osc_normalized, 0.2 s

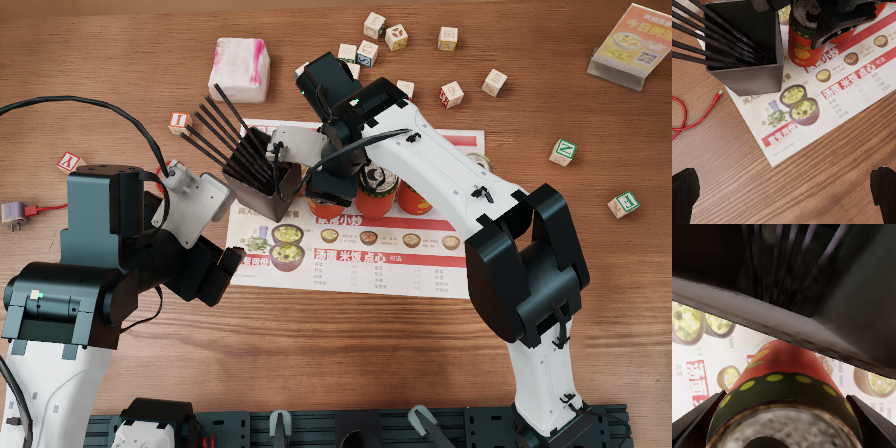R 365 43 93, 4 28 -96, 98 -18 -1, 64. L 235 181 231, 46 -34 -82, -59 -81 0, 92. Camera 28 32 888, 32 -1 -95, -2 -100 0

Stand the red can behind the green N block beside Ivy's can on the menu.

[-0.002, -0.001, 0.002, 0.000, 0.000, 0.000, -0.07, 0.000, 0.000, 0.000, 0.000, 0.000, 0.000, -0.99]
